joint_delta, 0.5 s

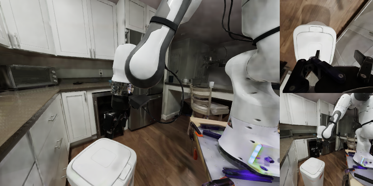R joints 12 12 5 -143 8 164 10, 481 152 -37, 11 10 -99, -1 100 9, 88. Camera 272 429 213, 36 -91 -22, -93 -37 1

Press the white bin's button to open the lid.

R526833446613483745519500
